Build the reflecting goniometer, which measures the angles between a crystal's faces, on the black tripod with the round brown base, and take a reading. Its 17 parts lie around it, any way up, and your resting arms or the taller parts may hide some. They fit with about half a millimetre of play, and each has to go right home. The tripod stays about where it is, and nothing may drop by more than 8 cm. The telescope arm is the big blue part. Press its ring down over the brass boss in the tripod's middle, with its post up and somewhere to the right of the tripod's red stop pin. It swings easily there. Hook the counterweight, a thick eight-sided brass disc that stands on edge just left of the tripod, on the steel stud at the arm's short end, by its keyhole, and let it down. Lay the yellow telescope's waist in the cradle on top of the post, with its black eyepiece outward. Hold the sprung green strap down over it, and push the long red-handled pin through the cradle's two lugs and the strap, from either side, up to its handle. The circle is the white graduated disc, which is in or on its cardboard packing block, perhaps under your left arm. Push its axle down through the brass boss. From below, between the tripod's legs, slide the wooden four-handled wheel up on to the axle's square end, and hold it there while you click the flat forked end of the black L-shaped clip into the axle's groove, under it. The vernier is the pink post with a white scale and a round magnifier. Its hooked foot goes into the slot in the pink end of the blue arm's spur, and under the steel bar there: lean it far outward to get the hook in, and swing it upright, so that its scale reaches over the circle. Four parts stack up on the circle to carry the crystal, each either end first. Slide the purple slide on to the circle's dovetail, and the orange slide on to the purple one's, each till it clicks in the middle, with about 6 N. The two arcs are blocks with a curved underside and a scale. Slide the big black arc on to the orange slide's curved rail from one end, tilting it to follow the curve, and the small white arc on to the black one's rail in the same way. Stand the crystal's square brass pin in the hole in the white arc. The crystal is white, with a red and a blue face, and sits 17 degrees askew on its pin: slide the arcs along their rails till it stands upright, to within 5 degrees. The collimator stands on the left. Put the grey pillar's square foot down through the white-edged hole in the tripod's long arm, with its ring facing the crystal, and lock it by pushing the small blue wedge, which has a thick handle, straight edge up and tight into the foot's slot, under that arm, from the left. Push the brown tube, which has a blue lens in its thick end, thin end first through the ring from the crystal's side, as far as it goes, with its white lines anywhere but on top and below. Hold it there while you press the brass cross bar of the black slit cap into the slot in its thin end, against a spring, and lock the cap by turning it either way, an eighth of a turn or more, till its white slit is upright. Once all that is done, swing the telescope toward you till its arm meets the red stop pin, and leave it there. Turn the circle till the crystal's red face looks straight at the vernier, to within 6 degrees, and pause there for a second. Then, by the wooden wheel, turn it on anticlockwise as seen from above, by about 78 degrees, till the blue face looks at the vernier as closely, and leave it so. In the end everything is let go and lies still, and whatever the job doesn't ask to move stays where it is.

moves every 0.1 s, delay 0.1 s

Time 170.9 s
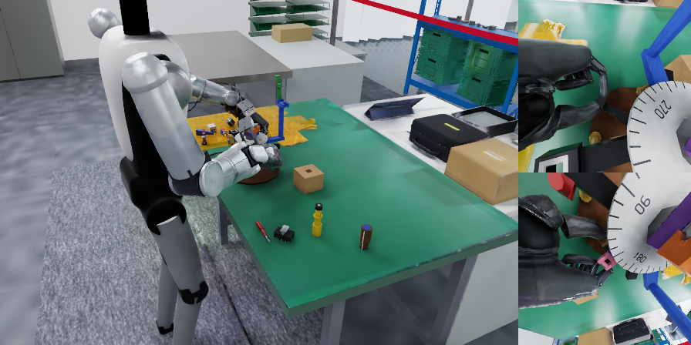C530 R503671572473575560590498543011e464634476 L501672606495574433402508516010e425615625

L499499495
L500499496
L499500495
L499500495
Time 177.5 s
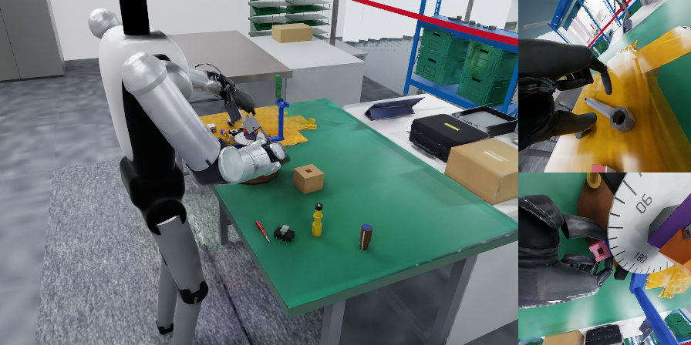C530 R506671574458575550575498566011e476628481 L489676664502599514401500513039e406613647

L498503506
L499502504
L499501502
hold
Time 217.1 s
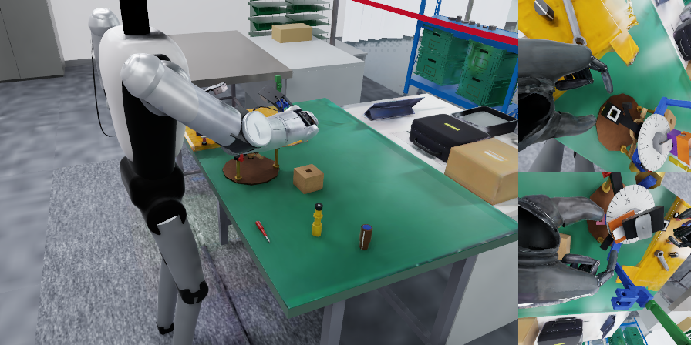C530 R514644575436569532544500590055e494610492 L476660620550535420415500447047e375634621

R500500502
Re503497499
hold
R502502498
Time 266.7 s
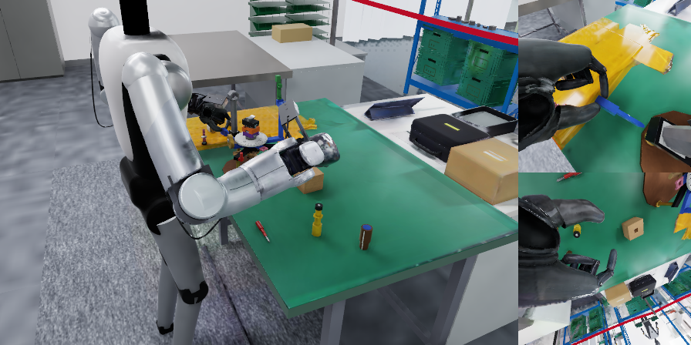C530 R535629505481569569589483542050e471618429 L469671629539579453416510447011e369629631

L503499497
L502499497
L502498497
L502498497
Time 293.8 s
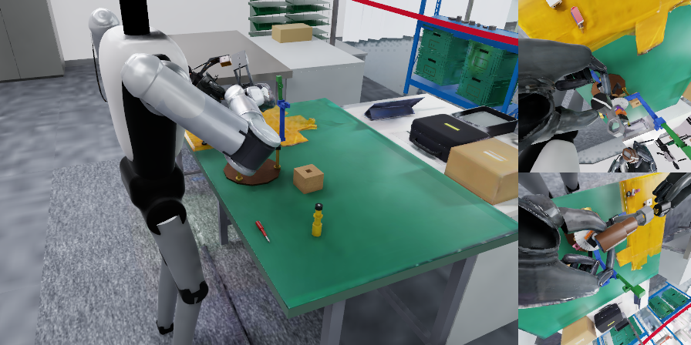C530 R495619582460557571587499550029e498610473 L474632628561498421436439453029e369619647

R496513515 L500494493494499500490
R496512513 L500494493494499500490e500493508
R497510511e488511510 L500495495495499500490e500491511
R497509509e487511508 L499496497498500500490
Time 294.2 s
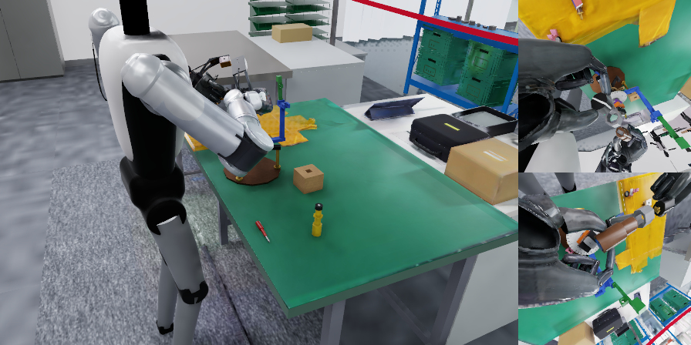C530 R494623587459557571587500550029e494614478 L474630626562492422437435458029e369618648

R497507507 L500497496498500500490
R498505506 L500498497498499500490
R499504505 L500498497497500500490
R498504504 L499497497
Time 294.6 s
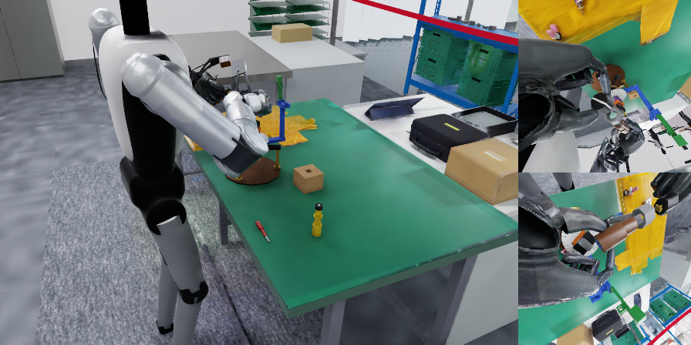C530 R493626590459557572587500550029e491617481 L474629624562490422438433459029e369617649

R498504504 L500497498498500500490e500497503
R499504504 L500498498
R499504504e493505504 L500498499499499500490
R499503502e494505502
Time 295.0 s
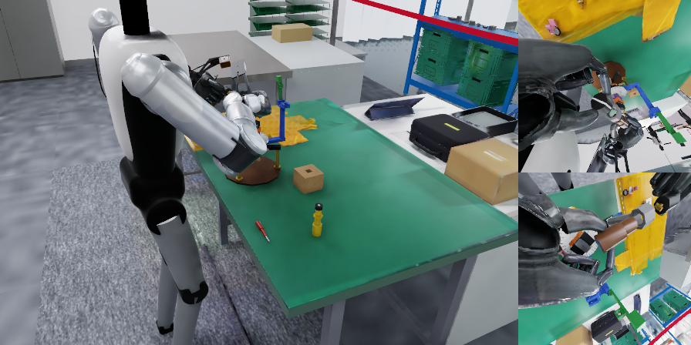C530 R493627591459557572587500550029e490617482 L474629624562488423438432461029e369617650

R499501501
hold
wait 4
R499501502
R497501503
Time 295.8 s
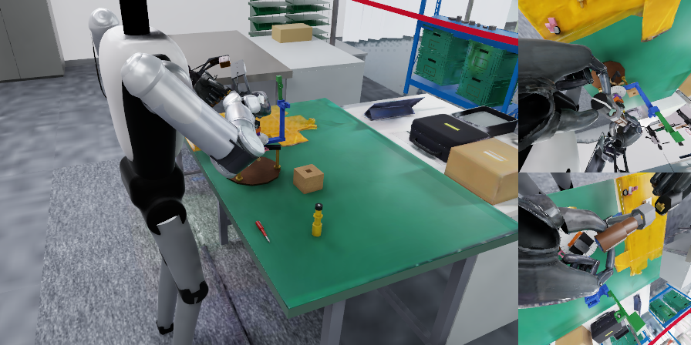C530 R492628592459557572587500550029e489619483 L474628624563487423438432461029e369617649

R497501503
R497502503499501500490
R497502504
R497501503
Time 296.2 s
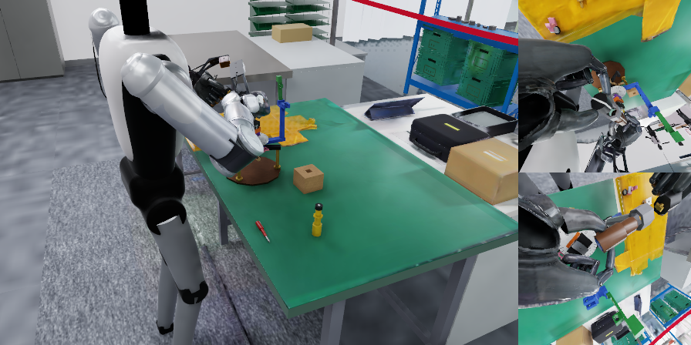C530 R492628593460557571587500549029e489619484 L474628624563487423438432461029e369617649

R499501501
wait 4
R499500501
R498500501499500500490
R498500501
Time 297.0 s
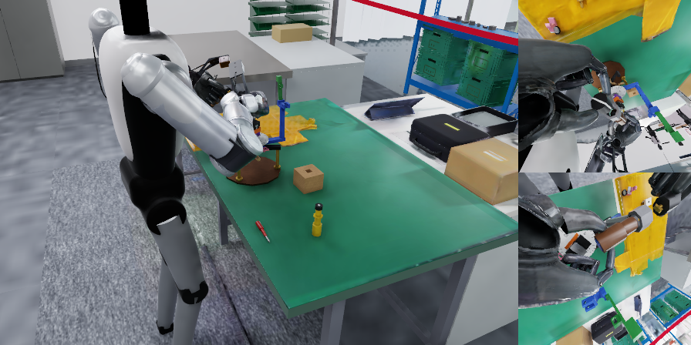C530 R491629594460557571587501549029e488619485 L474628624563487423438432461029e369617649

R499499502
R499499502
R499499502
R499499501499500501490
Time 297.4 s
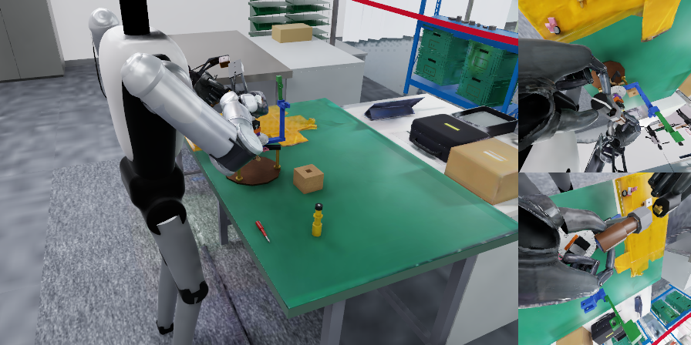C530 R490629594460558571587501549029e488619486 L474628624563487423438432461029e369617649

R500499501498500503490e497502503
R500499501500500501490e496503502
R499500501502500498490
R499501501502500496490
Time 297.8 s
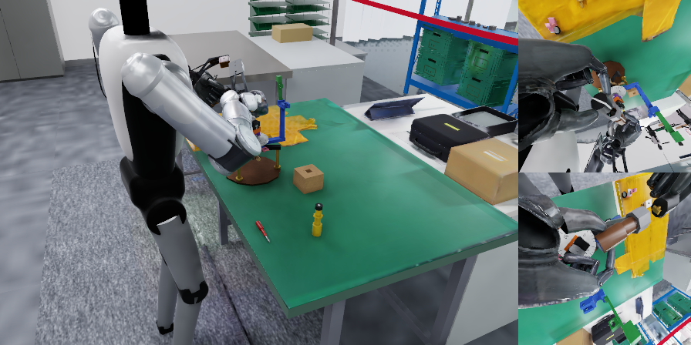C530 R490628595459558571587502549029e487619486 L474628624563487423438432461029e369617649

R499501501502500496490
R498500501501500499490
R498499500498500503490
R499499501498500504490
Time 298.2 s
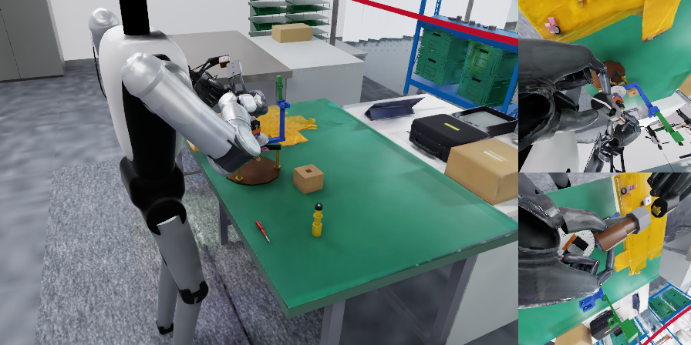C530 R490629595461558571588500548029e487620486 L474628624563487423438432461029e369617649

R499500502
R499500502500500499490
R499500502501500497490
R498500502501500499490
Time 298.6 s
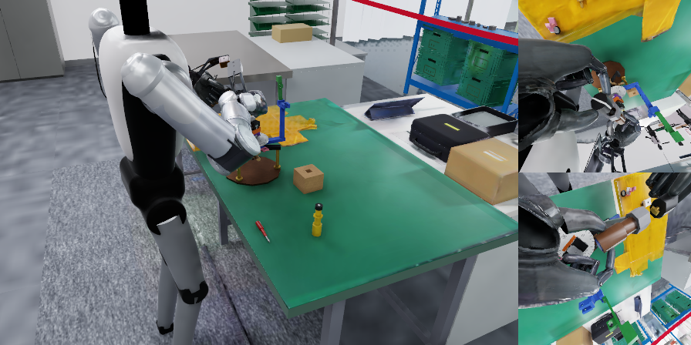C530 R490628596461558571588500548029e487619487 L474628624563487423438432461029e369617649

R498500502499500501490
hold
hold
hold
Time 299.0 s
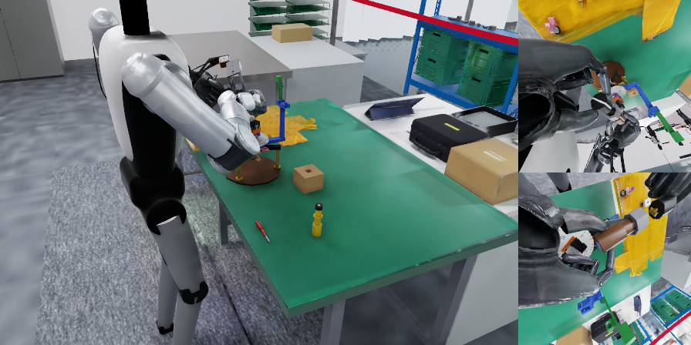C530 R489628596461558571588500548029e486619488 L474628624563487423438432461029e369617649

hold
R499500501
R499500502
R498500503499500501490
R498500503
R498500504501499499490
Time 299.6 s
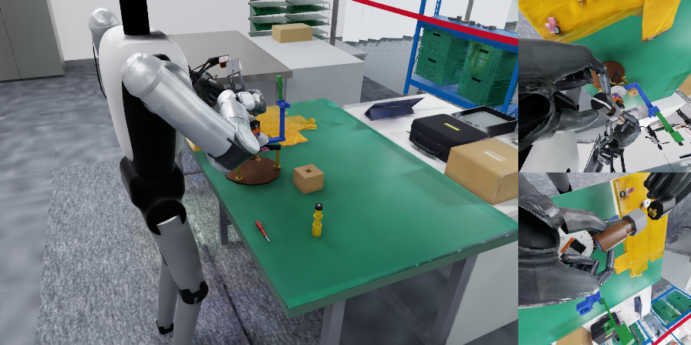C530 R489628597460559571588502548029e486619489 L474628624563487423438432461029e369617649

R498500504502499497490
R498500503501500499490
R498501503500500502490
R498500503
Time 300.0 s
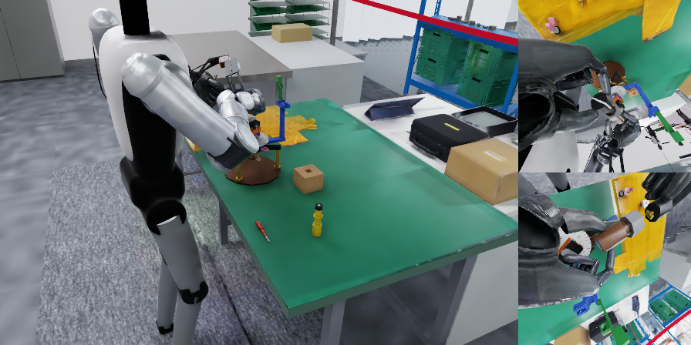C530 R488628599461558571587500549029e486619490 L474628624563487423438432461029e369617649

R498500503499500502490
R497500503500500500490
R497501503502500498490e493505502
R497501503e492505502
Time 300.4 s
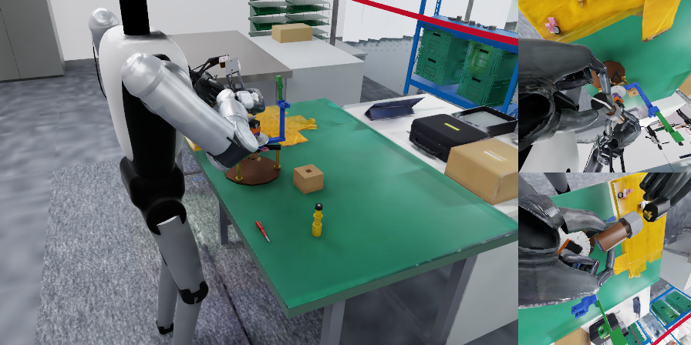C530 R488628600461558571587500548029e485619491 L474628624563487423438432461029e369617649

R497501502500500502490
R497501502
R496501502
R496501502
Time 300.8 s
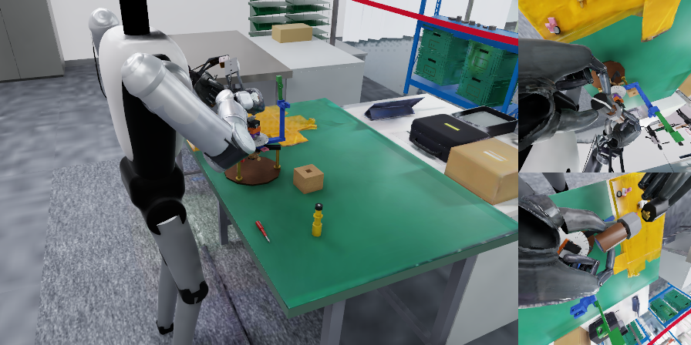C530 R488628600461558572588500548029e483620491 L474628624563487423438432461029e369617649

R497501501
R497501501
R497501501
R497501501
R497501501
R497501501
R497501501
R497501500
R497501500
R497501500
R497501500
R497501500
R497501500500499503490
R497501500501499505490
R496501500500501503490
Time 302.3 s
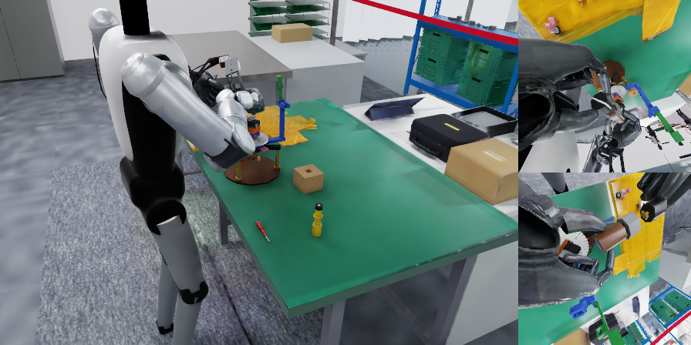C530 R488628601460557572588501548029e483620492 L474628624563487423438432461029e369617649

R495501500499502500490
R495501501499500499490
R496501501499497498490
R497501501500496499490
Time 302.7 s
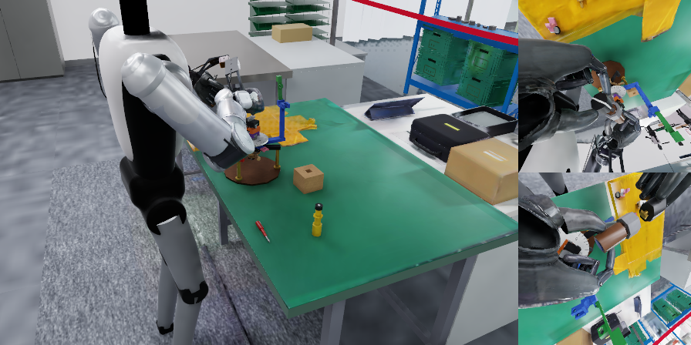C530 R487628601461557572588501547029e483620492 L474628624563487423438432461029e369617649

R497502501501496500490
R497502501501499502490
R497502500500501504490
R496501500499501502490
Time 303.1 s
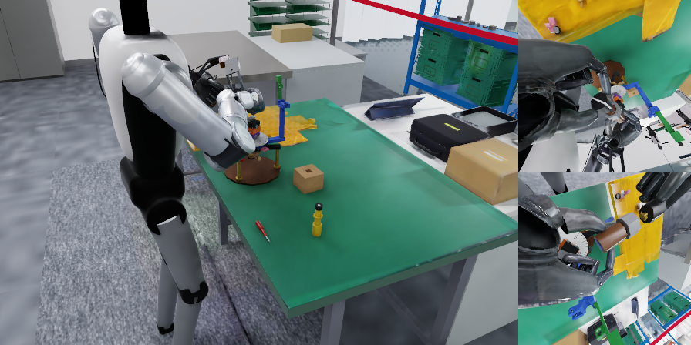C530 R487628601459556572587501549029e483620492 L474628624563487423438432461029e369617649

R497501500499501499490
R497501500
R498501501499499500490
R498501500
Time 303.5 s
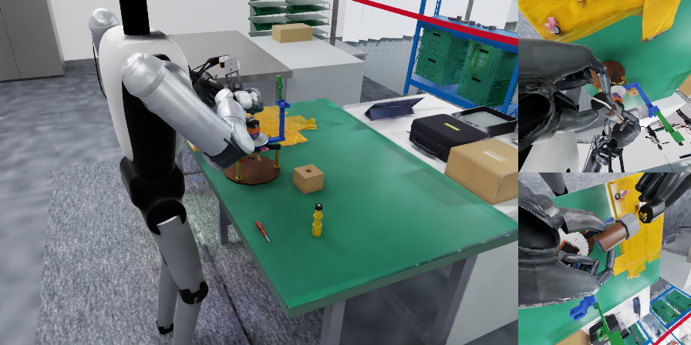C530 R487628601460557572588502548028e483620492 L474628624563487423438432461029e369617649

hold
R498501500
R498501500
R498501500
R498501500
R498501500
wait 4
R498501500501500500490
R498501500
R498501500500501500490
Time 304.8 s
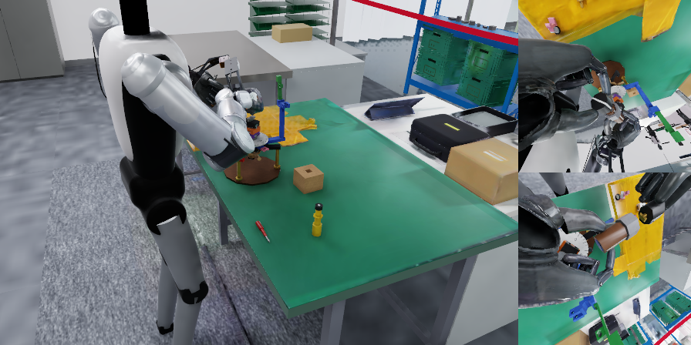C530 R486628601460557572588502548028e483620493 L474628624563487423438432461029e369617649

R499500501499501499490
hold
R500500501501499500490
hold
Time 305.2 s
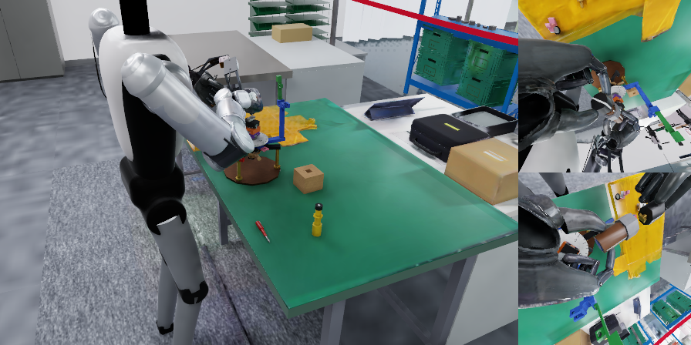C530 R486628601460557571588502548028e483620493 L474628624563487423438432461029e369617649

R500500500
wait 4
L501501498
L502502496499500499490
L502502495
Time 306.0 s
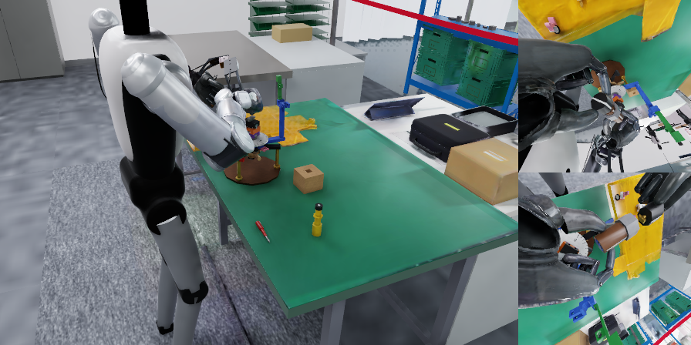C530 R486629602460557572588502548028e483620493 L474628623563486424438432461029e369617649

L502502495
L502502495499500499490
L502502496
L501502498
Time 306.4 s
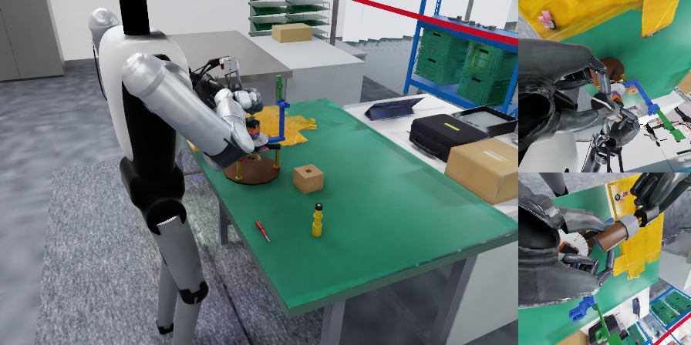C530 R486629602460557572588502548028e483620493 L475628621563484424437432462029e370618648

hold
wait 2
L501501499500499500490
L502501498
L501501497
